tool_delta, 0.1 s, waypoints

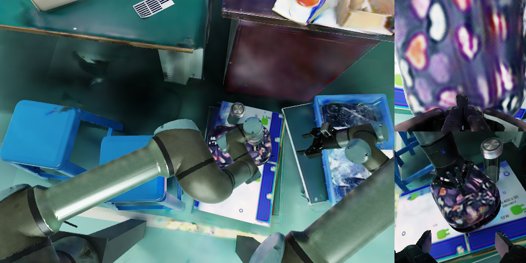R 472 1113 217, -59 81 2, 41 28 87, 87. L 302 1255 256, 25 97 -1, 2 0 100, 1. Camera 1530, 1 97 24, 100 -1 0

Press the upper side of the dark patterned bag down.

R484509531499495489501 L500500501500500500499
